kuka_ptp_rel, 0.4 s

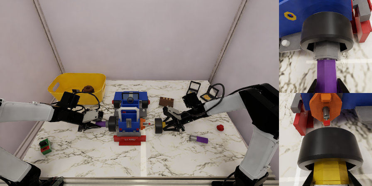R joints 23 105 50 -7 -52 -49, 281 -140 44, -4 84 -54, 100 -2 -9, 39. L joints -19 86 38 -9 38 65, 278 206 59, 23 -70 -67, -96 -4 -29, 28. Camera -161 -1 647, 76 0 -65, 0 -100 1

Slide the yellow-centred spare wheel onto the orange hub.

R: PTP_REL {A1 1.15, A2 0.69, A3 0.63, A4 1.07, A5 -0.10, A6 1.51}
R: GRIP(0.0)
L: GRIP(0.0)
